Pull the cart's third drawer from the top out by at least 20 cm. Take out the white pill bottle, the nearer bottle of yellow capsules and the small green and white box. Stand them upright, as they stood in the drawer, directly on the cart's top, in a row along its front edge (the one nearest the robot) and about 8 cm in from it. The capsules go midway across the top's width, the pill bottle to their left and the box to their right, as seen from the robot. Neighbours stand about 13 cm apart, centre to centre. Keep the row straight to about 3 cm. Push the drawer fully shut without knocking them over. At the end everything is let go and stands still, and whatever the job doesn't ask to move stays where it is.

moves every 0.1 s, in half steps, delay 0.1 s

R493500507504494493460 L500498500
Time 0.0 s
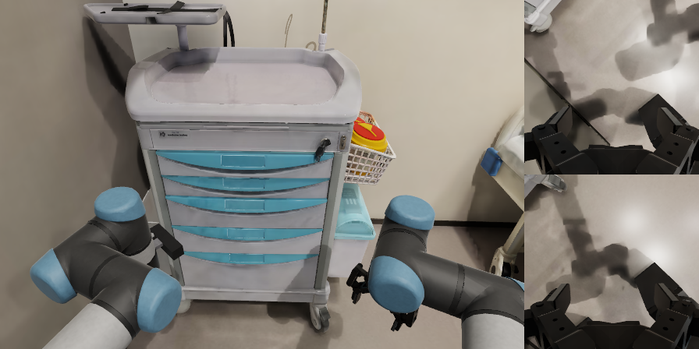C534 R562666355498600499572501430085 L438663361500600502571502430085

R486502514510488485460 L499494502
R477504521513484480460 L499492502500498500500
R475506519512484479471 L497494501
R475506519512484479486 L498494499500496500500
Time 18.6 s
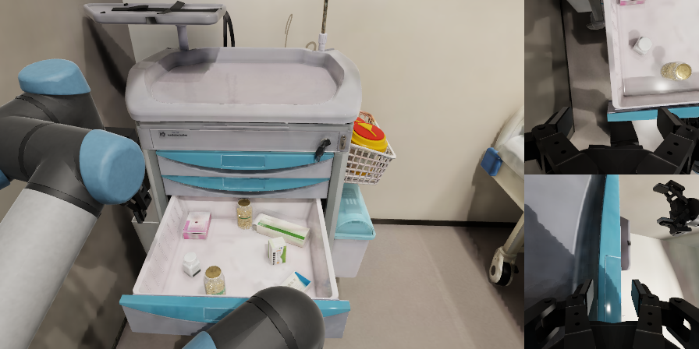C534 R479659344467447578499417444040 L431608370502599514599500488085

R491474470491476503500
R487446465491472511500
R488420463485470519500
R490418465480472523500
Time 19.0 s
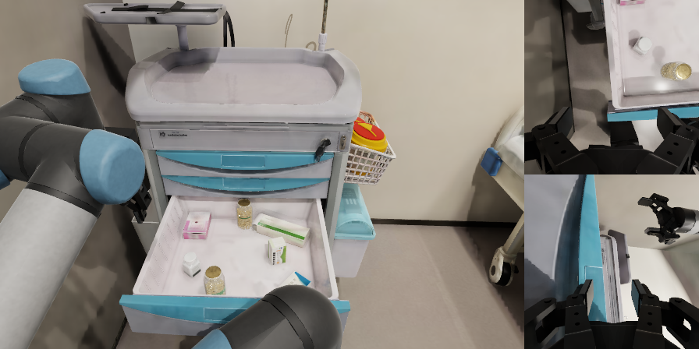C534 R477653339457450575510415449040 L431608370502599514599500488085

R499428480473482526500
R506440492470492528500
R513456509468504527500
R516464516468510527500
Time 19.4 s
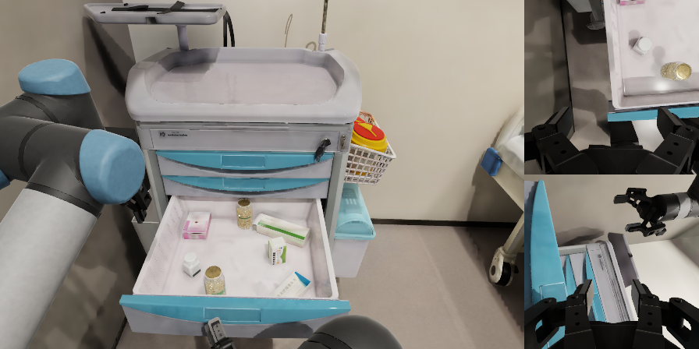C534 R477640336457456579529411465040 L431608370502599514599500488085

R516474523470514523500
R518480524471516522500
R516482523473516518500
R516484523473514518500
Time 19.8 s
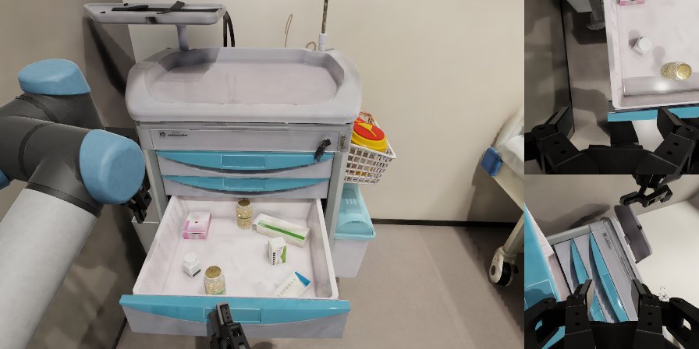C534 R480635340471467590539410479040 L431608370502599514599500488085

R514484522476512518500
R516484523475514519500
R514484522475514519500
R514484522473514518500
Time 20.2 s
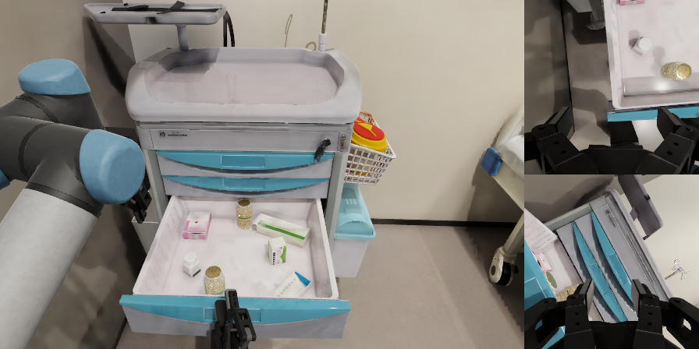C534 R483633344482479596548413490040 L431608370502599514599500488085

R516484520475512519500
R517484521475514519500
R517484521475514519500
R516484523475514519500
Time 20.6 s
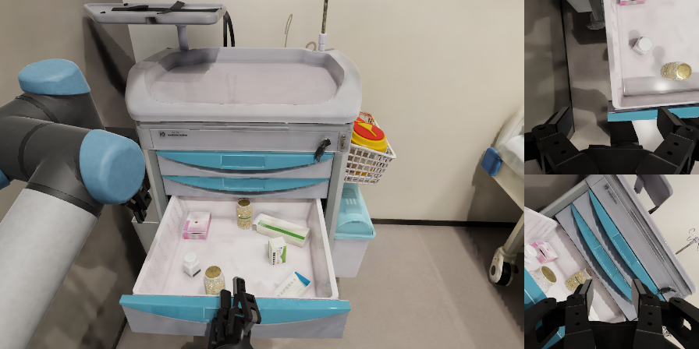C534 R486630348492494600558418499040 L431608370502599514599500488085

R516482523475512519500
R516482523475512519500
R517482521475512519500
R517484521475514519500
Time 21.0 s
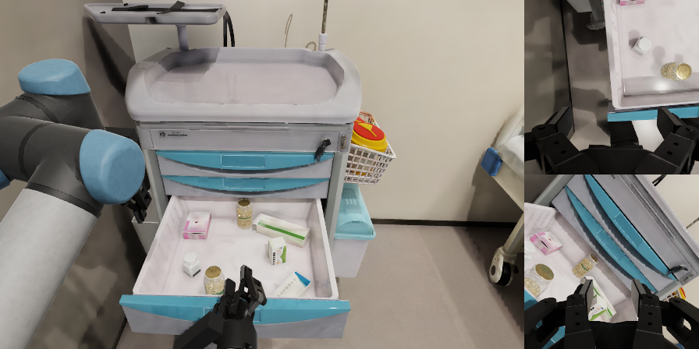C534 R489628352500510599567426508040 L431608370502599514599500488085

R516484523475514519500
R516484523475514519500
R516482523475512519500
R516482523475512519500
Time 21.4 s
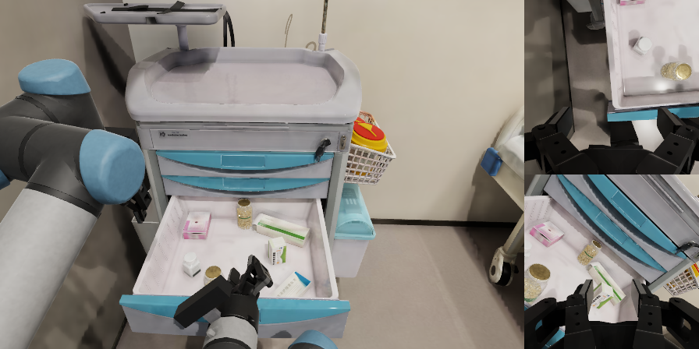C534 R492625356506527596576436513040 L431608370502599514599500488085

R514482522475512519500
R514484522475512519500
R514484522475512519500
R515484524477512521500
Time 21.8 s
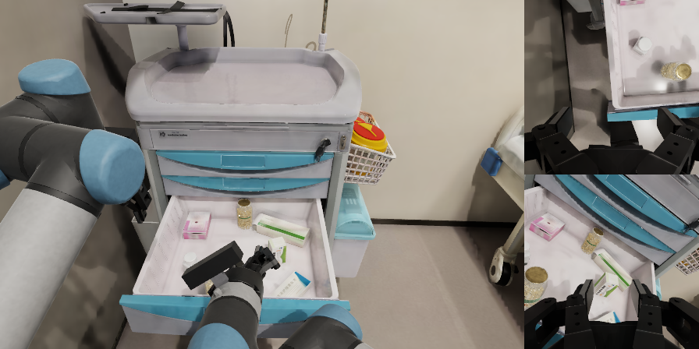C534 R495622360509543590584448516040 L431608370502599514599500488085

R514484522476514522500
R514484522474512521500
R514482522474512521500
R516482523475512519500
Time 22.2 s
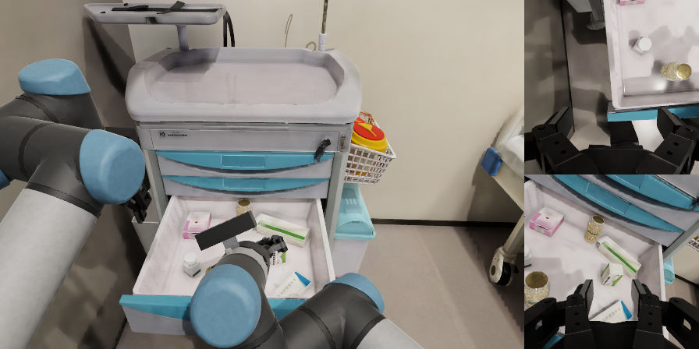C534 R497620364509558581591463516040 L431608370502599514599500488085

R514482522477512521500
R513486523475512519500
R513486523475512519500
R513486523475512519500
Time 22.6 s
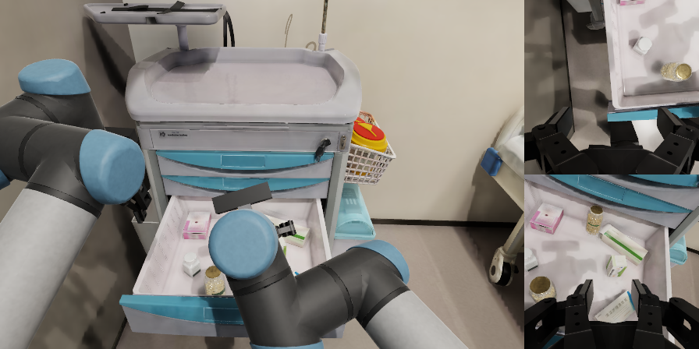C534 R500617368507571570596477514040 L431608370502599514599500488085

R513486523474512521500
R512488525474512521500
R512488525474512521500
R512488525475510519500
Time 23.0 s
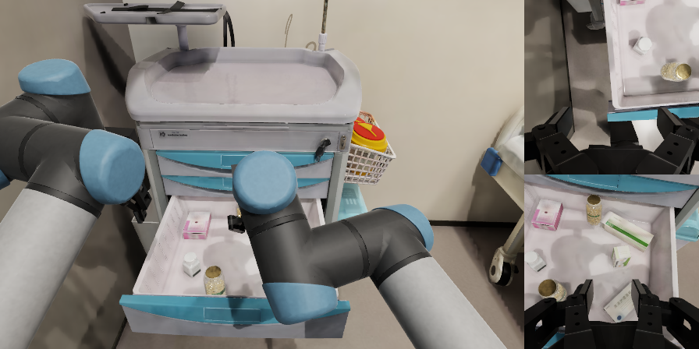C534 R502614372501582557599492509040 L431608370502599514599500488085

R508492517484506513500
R503498509492502504500
hold
hold
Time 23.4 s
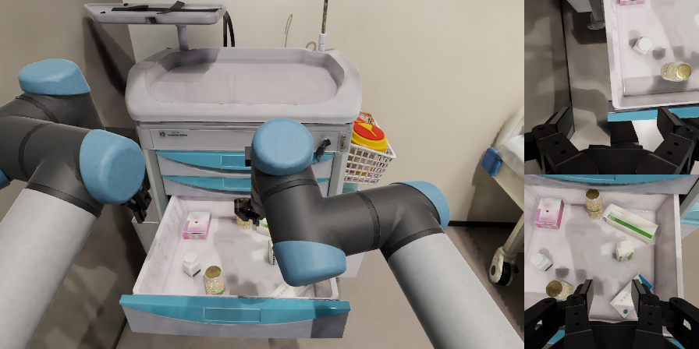C534 R504612374497587550600500506040 L431608370502599514599500488085

hold
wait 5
R499508509
R500534533503496502500
R502568566505490503500
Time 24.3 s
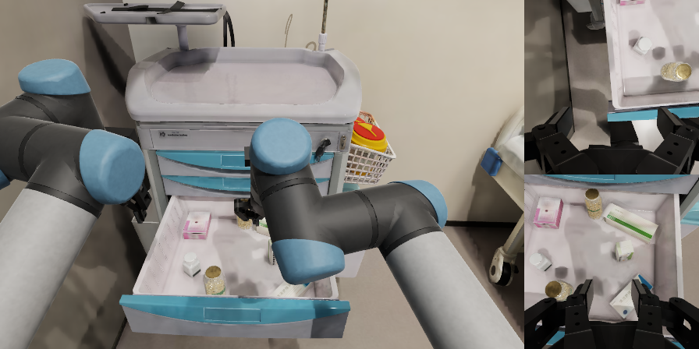C534 R504613375497587550600500506040 L431608370502599514599500488085

R508602589507484504500
R516622599509482504500
R523634595512482503500
R530632582513482502500
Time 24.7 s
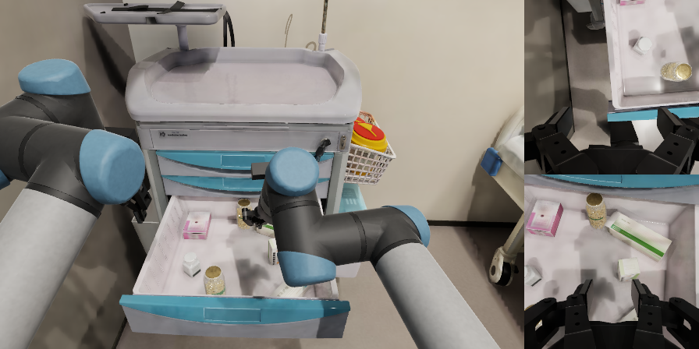C534 R505631391490583554599502516040 L431608370502599514599500488085

R532618564512484501500
R529594543510486499500
R519562525506492499500
R511530509
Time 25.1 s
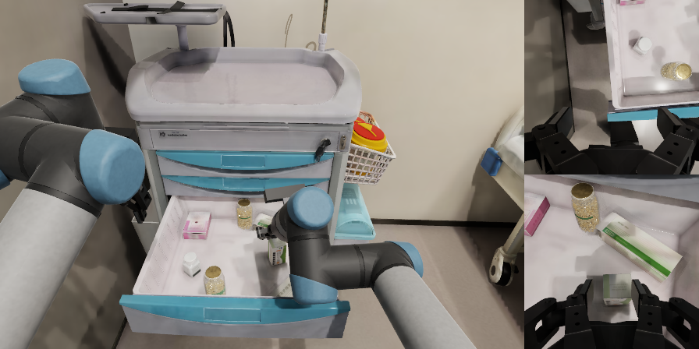C534 R510650402484579559597500525040 L431608370502599514599500488085

R503512502
R503506499
R501506498
R501506498
R501506498
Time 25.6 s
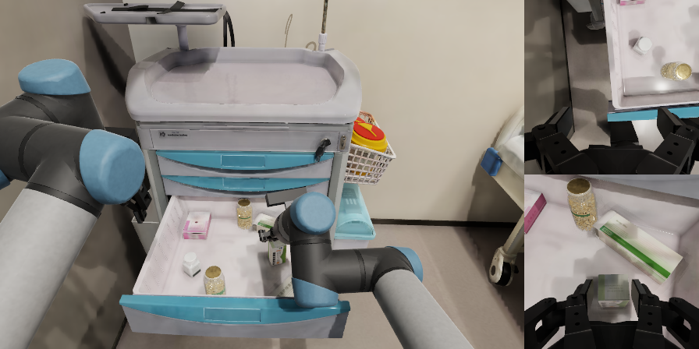C534 R511652403484579559596500526040 L431608370502599514599500488085

hold
hold
hold
hold
R501508503500500500520
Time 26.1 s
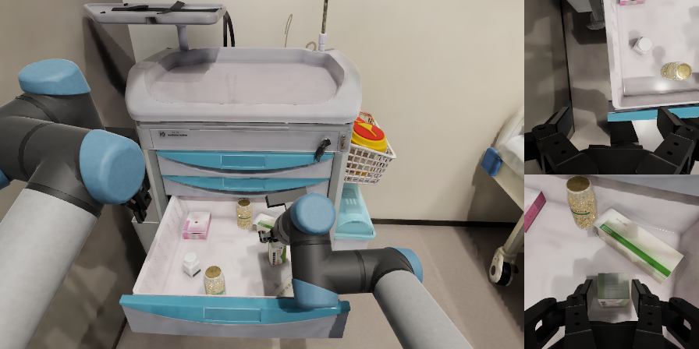C534 R511653403484579559596500526040 L431608370502599514599500488085

R498518506500500500520
R499526509500500500520
R499526509500500500507
R498518506
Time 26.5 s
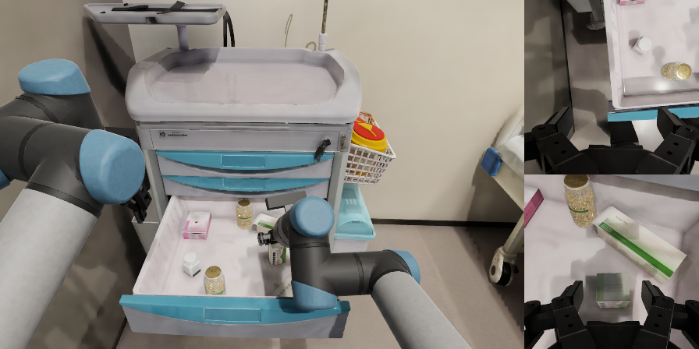C534 R511656404484579559597500526060 L431608370502599514599500488085

R498516506
R498516506
R498518506
R497516505
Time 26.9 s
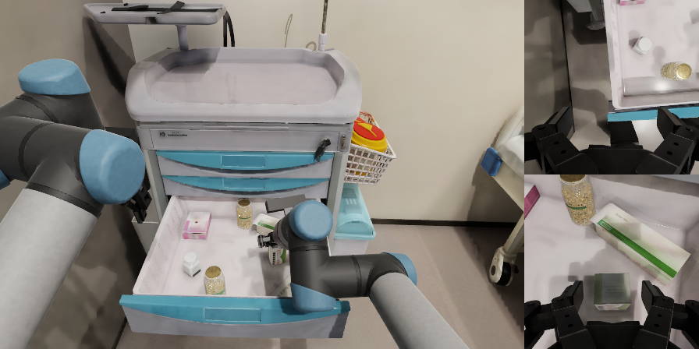C534 R511659405484579559597500526060 L431608370502599514599500488085

R497516505
R497516505
R498514503
R498512503
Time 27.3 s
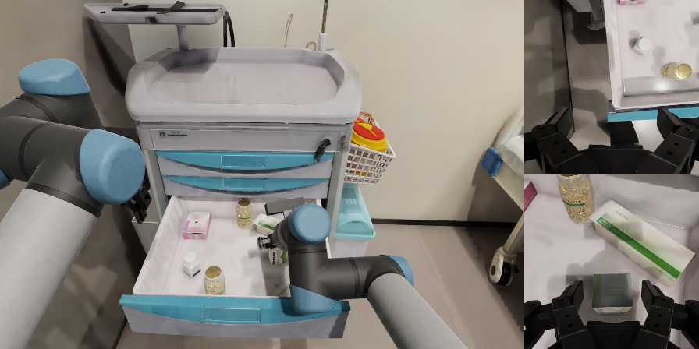C534 R511662406484579559597500526060 L431608370502599514599500488085

R498510503
R498510503
R496510502
R497510501
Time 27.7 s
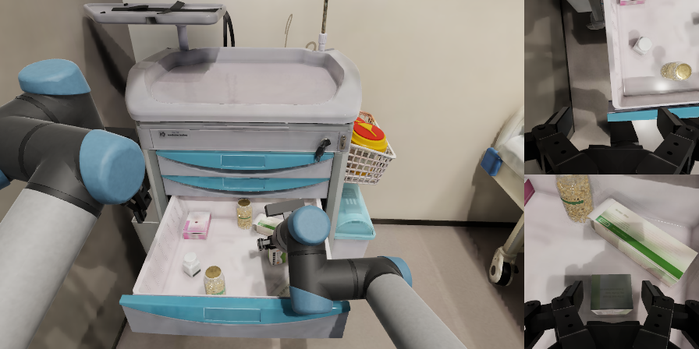C534 R510663407484579559597500526060 L431608370502599514599500488085

R497508501
R497506501
R499506502
R499506502
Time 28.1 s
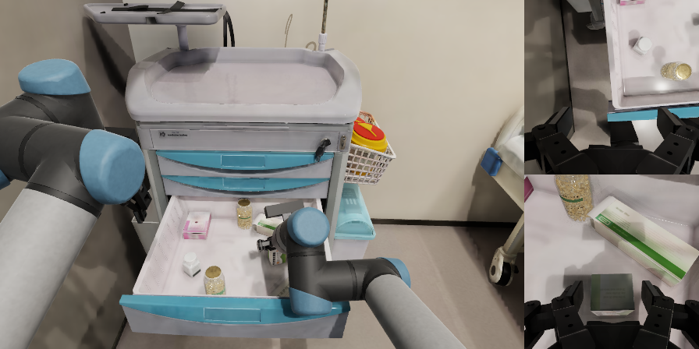C534 R510665407484579559597500526060 L431608370502599514599500488085

R499506502
R497506501
R497506501
R497506501
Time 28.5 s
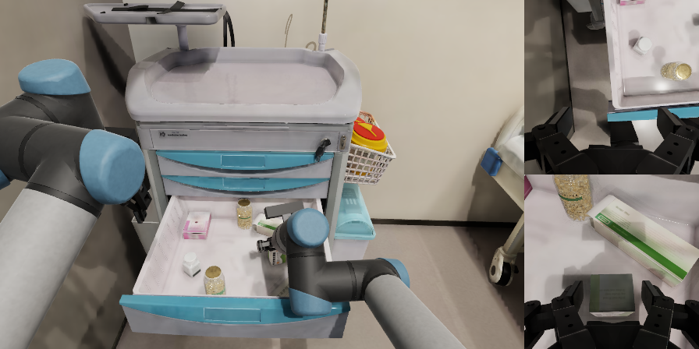C534 R510665408484579559597500526060 L431608370502599514599500488085

R499506502
R499506502
R497506501
R497506501
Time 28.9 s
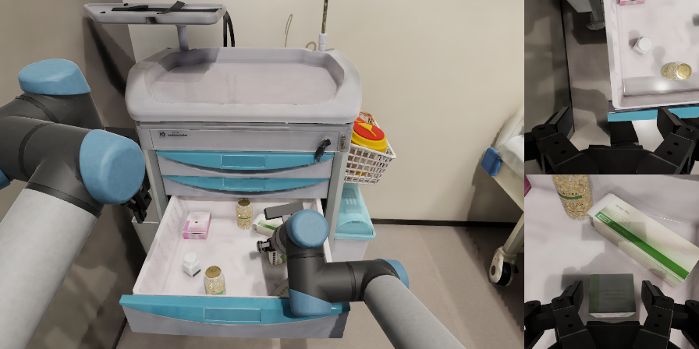C534 R510666408484579559597500526060 L431608370502599514599500488085

R497506501
R499504502
hold
hold
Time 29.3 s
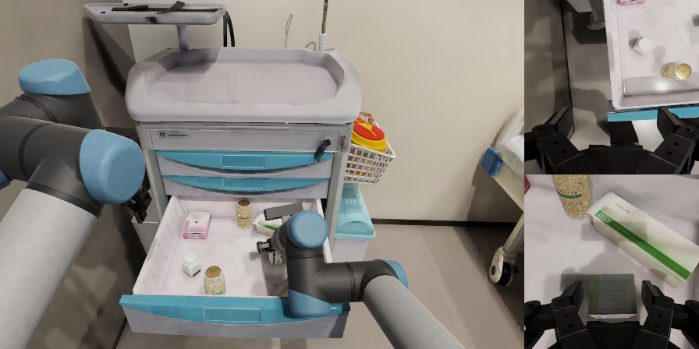C534 R510667408484579559597500526060 L431608370502599514599500488085

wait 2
R498500499500500500460
R498500499500500500460
R500500500500500500460
R500500500500500500460
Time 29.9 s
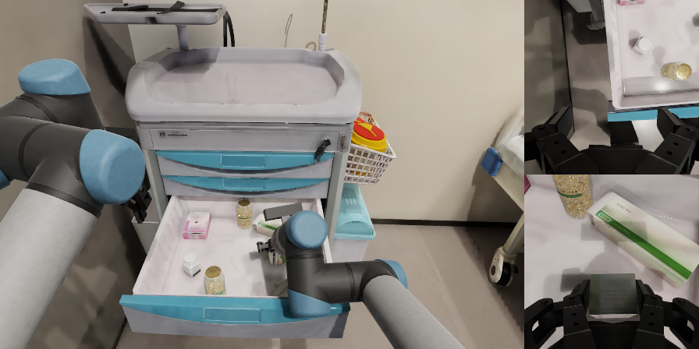C534 R510667408484579559597500526038 L431608370502599514599500488085

R500500500500500500468
R500500500500500500467
R500500500500500500467
hold
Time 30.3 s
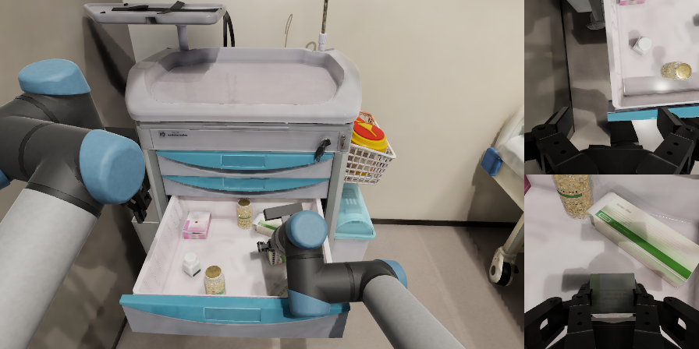C534 R510667408484579559597500526033 L431608370502599514599500488085

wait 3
R500484500
R500468500
R500432500
R500406500
R502380501
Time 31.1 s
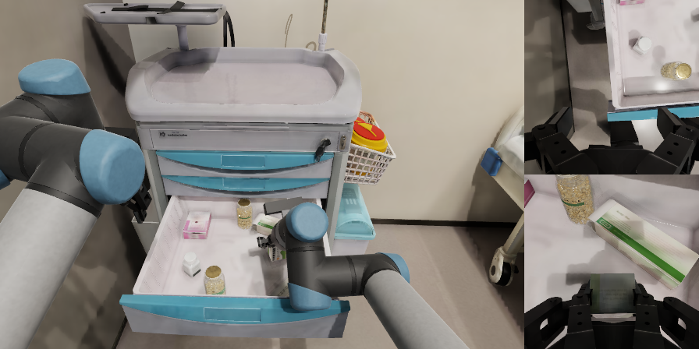C534 R510661408484579559597500526032 L431608370502599514599500488085

R503374502
R507368507504500501490
R509370508
R513368513506502502490
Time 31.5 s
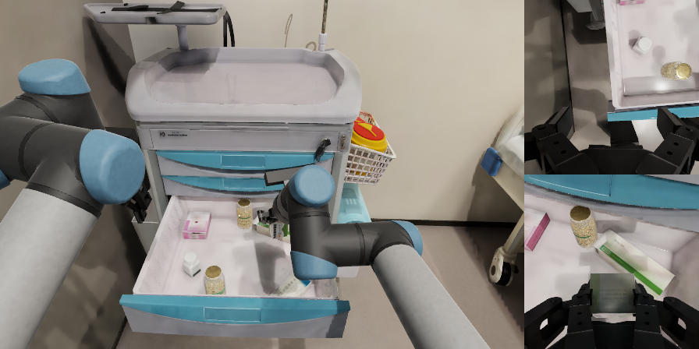C534 R510639409484579559597500526032 L431608370502599514599500488085

R516370513506502502490
R517368514509502501490
R517370514509502501490
R518370517508502503490
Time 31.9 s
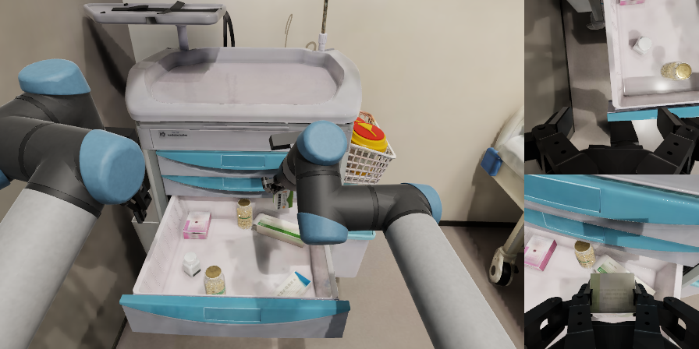C534 R513617411484577562597500525032 L431608370502599514599500488085

R518374517506502502490
R518376517506502502490
R518376517506502502490
R517376521506502502490
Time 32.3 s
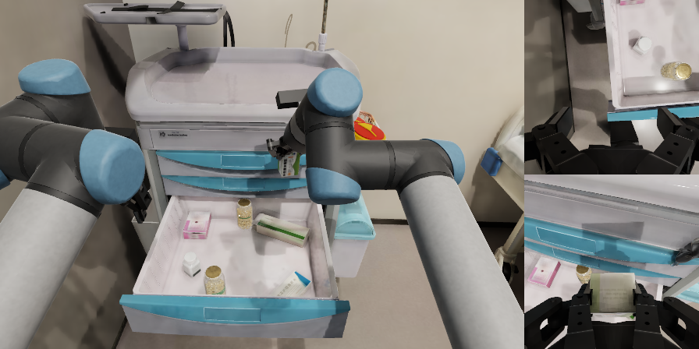C534 R516594414484574565597500524032 L431608370502599514599500488085

R518376524
R513384535504502501490
R512392544
R506418545
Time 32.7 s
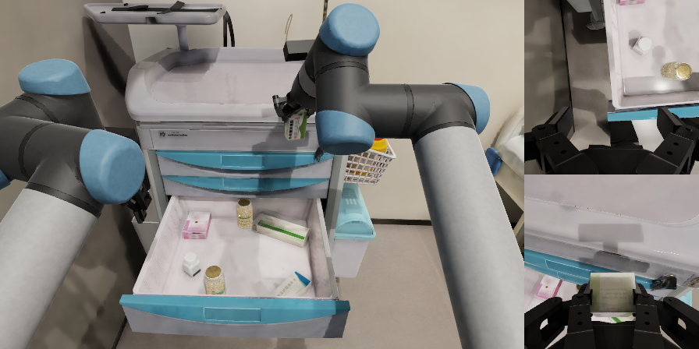C534 R518573419484573567597500523032 L431608370502599514599500488085

R506438538
R503468521
R503484509
hold
